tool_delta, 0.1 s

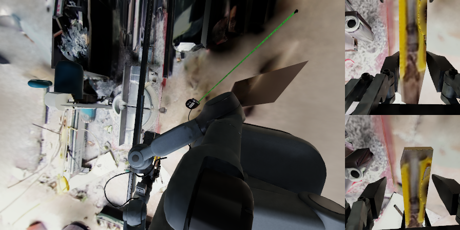R -226 817 -256, -4 99 -16, 98 1 -18, 61. L -232 821 -331, 9 87 49, 98 0 -18, 32. Camera 954, -17 98 -9, 99 17 0

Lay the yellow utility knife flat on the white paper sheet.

R511503489499500501501 L485496491502500497468
